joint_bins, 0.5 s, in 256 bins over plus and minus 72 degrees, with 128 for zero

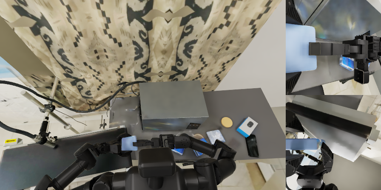R joints -20 -52 56 -124 77 -26 1, 249 101 167, 10 97 -21, -40 23 89, 51. L joints 68 72 39 -146 13 5 -33, 254 125 159, 27 -74 -62, -91 1 -41, 99. Camera 6 36 1298, 49 -1 -87, -7 -100 -2

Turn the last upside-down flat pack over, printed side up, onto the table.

128 130 129 129 129 128 129 66 128 128 128 128 128 128 128 201
